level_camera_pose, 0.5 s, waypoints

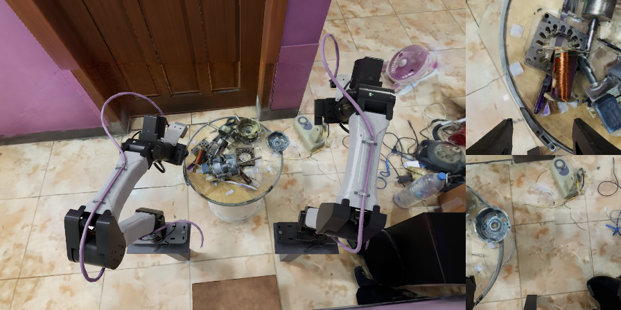R 275 648 458, 3 87 49, 100 -3 -1, 90. L -199 825 433, 28 86 42, 92 -11 -38, 38. Camera 968, -2 89 45, 100 2 0
R569662364503587549600497499090 L450706358528586542592489462038

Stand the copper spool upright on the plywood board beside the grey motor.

L460721363538582542586484452037
